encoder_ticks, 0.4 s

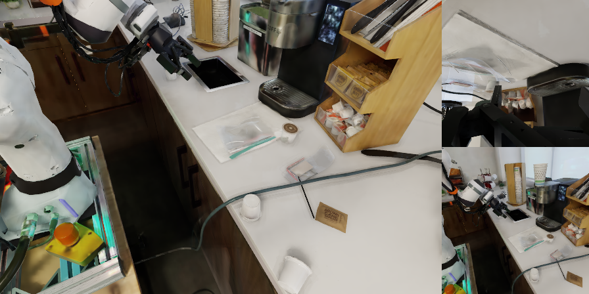R joints 1 -17 34 -153 -60 135 122, 432 138 135, 56 -47 -68, 66 75 2, 83. Camera 170 -541 483, 34 66 -67, 89 -46 0
2060,1854,2438,305,1367,3587,3439,83

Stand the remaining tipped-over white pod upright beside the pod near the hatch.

1977,1848,2325,309,1472,3522,3399,83
